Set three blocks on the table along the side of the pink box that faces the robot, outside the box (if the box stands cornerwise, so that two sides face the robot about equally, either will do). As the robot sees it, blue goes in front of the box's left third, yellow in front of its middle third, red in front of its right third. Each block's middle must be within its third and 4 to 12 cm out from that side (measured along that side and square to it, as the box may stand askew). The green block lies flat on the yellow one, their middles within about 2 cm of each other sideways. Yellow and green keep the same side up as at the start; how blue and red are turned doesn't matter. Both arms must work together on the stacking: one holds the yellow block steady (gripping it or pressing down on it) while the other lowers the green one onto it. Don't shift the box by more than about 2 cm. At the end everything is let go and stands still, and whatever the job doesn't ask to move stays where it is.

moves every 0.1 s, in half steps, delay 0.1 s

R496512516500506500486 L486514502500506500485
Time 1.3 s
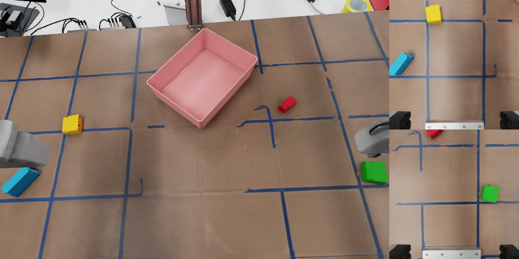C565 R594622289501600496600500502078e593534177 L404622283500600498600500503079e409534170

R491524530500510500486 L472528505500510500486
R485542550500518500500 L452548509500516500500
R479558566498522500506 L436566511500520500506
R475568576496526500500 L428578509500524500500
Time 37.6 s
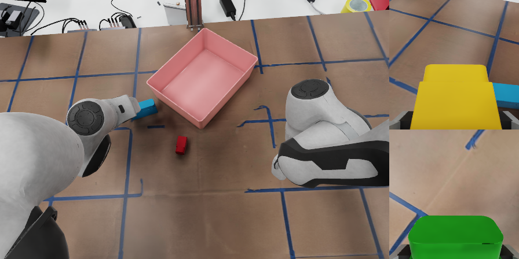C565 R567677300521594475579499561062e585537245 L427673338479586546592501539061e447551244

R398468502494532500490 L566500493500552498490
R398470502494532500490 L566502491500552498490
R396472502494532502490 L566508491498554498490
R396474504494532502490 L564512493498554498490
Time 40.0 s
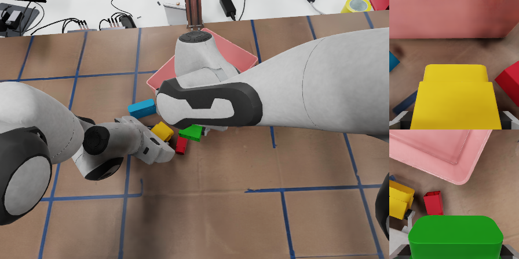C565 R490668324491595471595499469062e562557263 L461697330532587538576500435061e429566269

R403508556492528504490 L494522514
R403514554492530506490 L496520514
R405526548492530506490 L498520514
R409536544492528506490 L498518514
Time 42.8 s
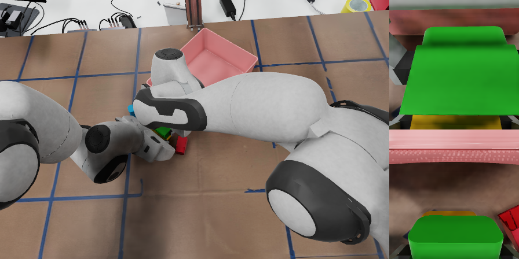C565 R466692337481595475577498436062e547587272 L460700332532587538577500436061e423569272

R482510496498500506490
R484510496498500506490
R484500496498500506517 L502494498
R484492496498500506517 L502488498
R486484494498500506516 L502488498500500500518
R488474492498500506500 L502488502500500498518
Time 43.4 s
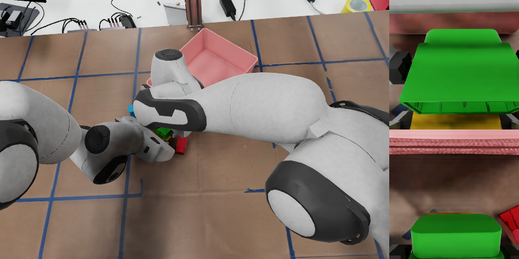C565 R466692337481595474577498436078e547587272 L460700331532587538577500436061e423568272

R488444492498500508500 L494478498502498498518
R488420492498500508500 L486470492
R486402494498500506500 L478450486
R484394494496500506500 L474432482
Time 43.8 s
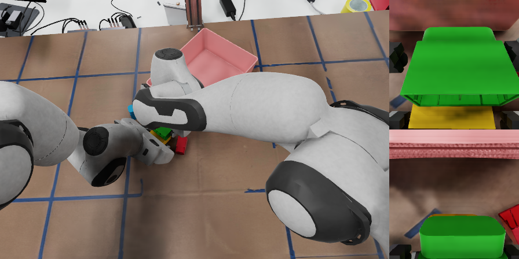C565 R465690337480595475577499436077e547586272 L459699329531588536576500435079e423566270

R488398490494500504500 L474422488
R492408484494498504500 L476418490e457434457
R494422482492498504500 L480424490e457440459
R496434480492498504500 L480434490
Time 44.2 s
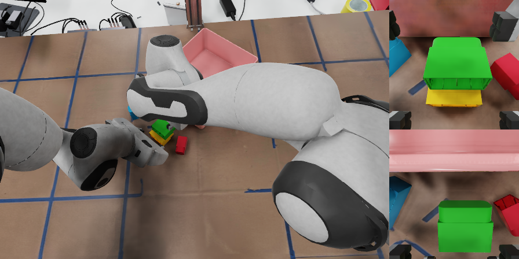C565 R464680339480595477576501435077e548581271 L456690325531587537577500436078e419558265

R496448480492498504500 L482448494
R498456480492498504500 L488458498
R498462480492498504500 L494468502
R498464480492498504500 L500476506
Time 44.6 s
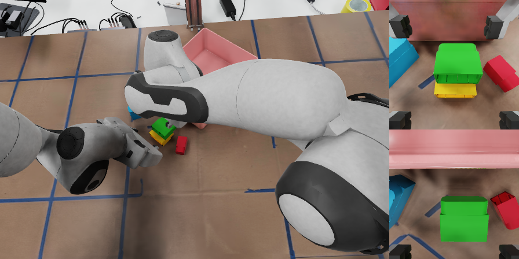C565 R464677339480595477576500436077e548579270 L453684323531587537577500436078e415552261

R496464482492498504500 L502484510
R496462482492498504500 L502488514
R496466486494498504500 L502490516
R498474490 L502490516
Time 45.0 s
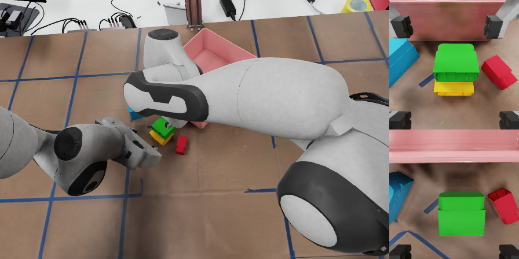C565 R464675337479594474576499435077e549578270 L453683322531588537577500436078e415551260

R500488492 L502490516
R500500496 L504492516
R500508498 L504496512
R500508500 L506498508
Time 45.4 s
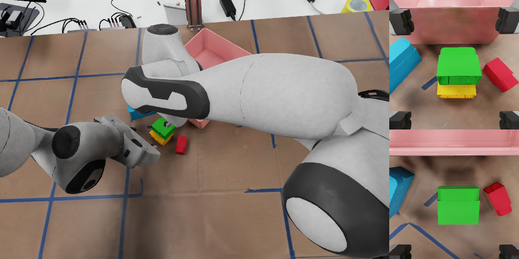C565 R464672336479594473577499436077e549576269 L453681323531587538576501436078e414551259

R498506504 L504502502
R498502506 L502504500
R496502506 L502504498
R496502506 L502504498
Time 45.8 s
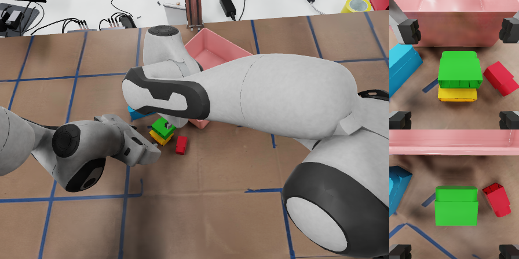C565 R464672336479594473577499436077e549576269 L453681324532587539577500436078e414551259

R494502504 L502504498
R494502504 L502504498
R494502504 L500504498
R496504504 L500504498
R496504506 L500504500
R496504506
R496504504
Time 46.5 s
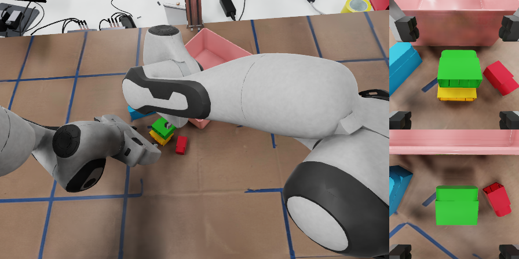C565 R464672336479594473577499436077e549576269 L453681324532587538577500436078e414551260

R496502504
R498502502
hold
hold
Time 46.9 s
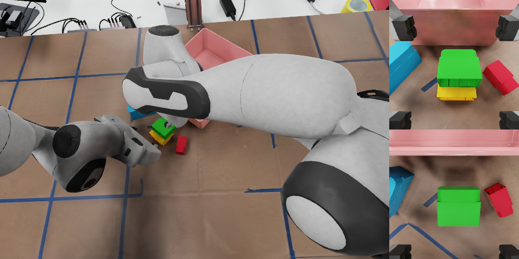C565 R464673336478594473577499436077e549576269 L453681324532587538577500436078e414551260

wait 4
R504522500496500504500 L512526510
R510544502490500510500 L522552520
R510548502488500510500 L524556520
R508556506488500510500 L523562528
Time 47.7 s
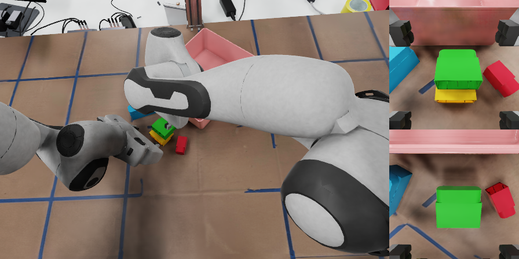C565 R464675336477593471577499436077e550578270 L455684325532587537576500436078e415553262

R500556508490500510500 L521558532
R494540506494500508500 L511542530
R492536504496500506500 L509538530
R492532502 L506532526
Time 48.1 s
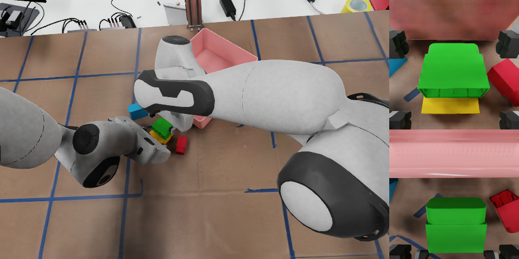C565 R465683337473591467577499436077e550584273 L459692327532588536576498435078e418560267

R492530502 L506530524
R494526502 L504526520
R496524500 L502522516e504526516
R498520498 L500520512e502522514
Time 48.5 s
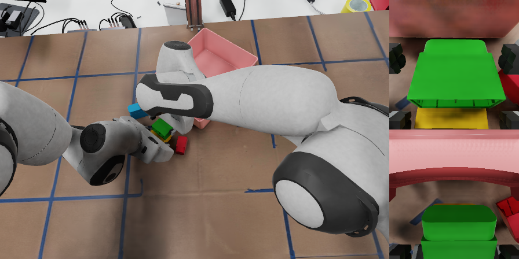C565 R465688337473590466576499436077e550587274 L460696330532588536577498436078e420564270

R500518496 L500516508
R502516494 L500516506
R502514494 L498512506
R502510494 L496508506
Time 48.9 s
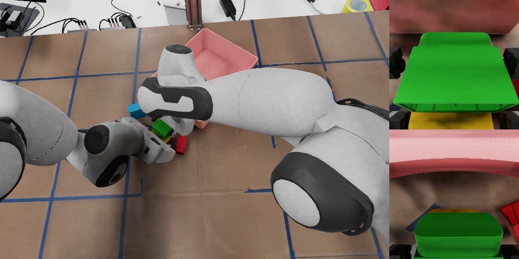C565 R465691337473590466576499436077e550589274 L461699330532588536577499436078e421567271

R502504494 L496504506
R502502494 L496500506
R502500494 L496498506
R502500494 L496496506
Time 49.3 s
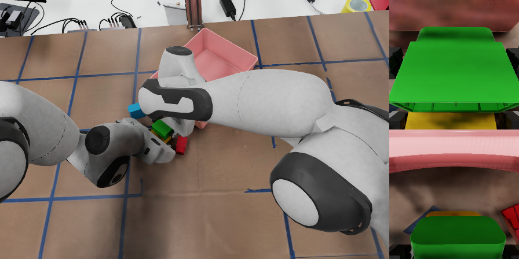C565 R465692336472590466576499435077e549589274 L460700330532587537577499436078e421568272

R502500494 L498498504
R502500494
R502500494
R502498496500498500460 L498500498500502500460
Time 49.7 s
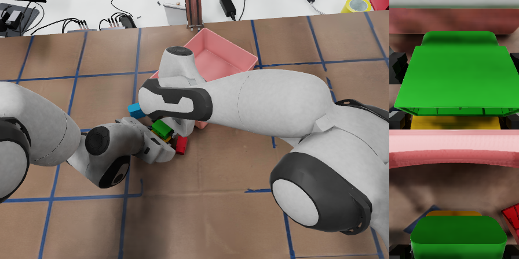C565 R465692336472590466577500436077e549589274 L460700331532587538577500436078e421568272

R502498496500498500460 L498500498500502500460
R502496498500500500460 L498498498500502500460
R502496498500500500460 L500498496500502500460
R502496498500500500460 L500498496500500500460
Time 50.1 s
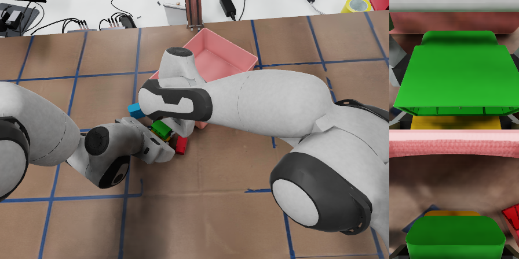C565 R465692336472590466577500436062e549589274 L460700331532587538577500436061e420568272

R502496498 L500498496500500500460
R504496498
R504496498
R502496500
